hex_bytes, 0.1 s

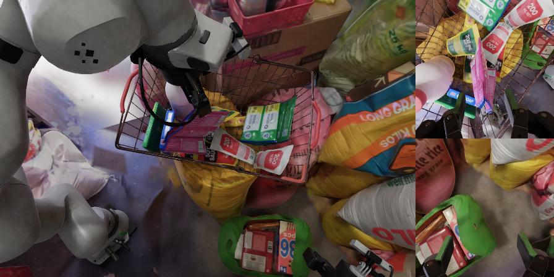R 331 716 -38, 29 88 37, 79 0 -61, 90. L -22 424 287, 17 98 7, 41 0 -91, 59. Camera 1122, 0 91 42, 100 0 0

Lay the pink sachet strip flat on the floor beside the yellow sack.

8008008008008008000158098068268008008005B1
